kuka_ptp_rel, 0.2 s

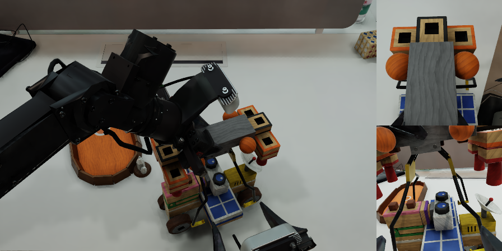R joints 73 72 10 64 52 -3, 216 -73 167, 94 35 0, 35 -94 0, 85. L joints -40 98 101 -52 19 23, 314 -26 255, 25 -65 -71, -93 -36 0, 40. Camera -1 3 698, 61 1 -79, 0 -100 -2

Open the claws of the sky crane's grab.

R: GRIP(86.4)
L: PTP_REL {A1 0.06, A2 -0.82, A3 -5.22, A4 4.48, A5 0.04, A6 0.04}
L: GRIP(26.7)
